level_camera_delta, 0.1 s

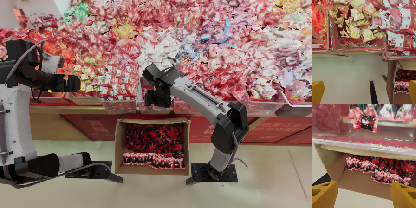R -12 661 367, -23 97 13, 97 22 2, 57. L -372 507 377, 0 86 51, 100 2 -3, 94. Camera 835, -1 87 49, 100 1 0

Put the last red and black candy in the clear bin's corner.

R509490471507502500501 L500500500
